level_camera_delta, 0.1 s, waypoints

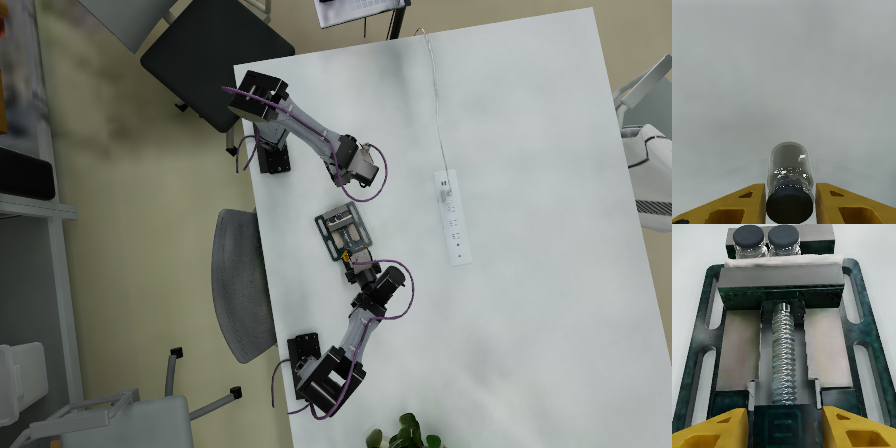R 55 1215 0, -34 58 74, 92 2 40, 29. L 12 1217 239, -3 100 1, 42 2 -91, 18. Camera 1262, 0 100 7, 100 0 0

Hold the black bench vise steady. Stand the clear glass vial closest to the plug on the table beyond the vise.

R500500500500501501490 L499508501499503499485
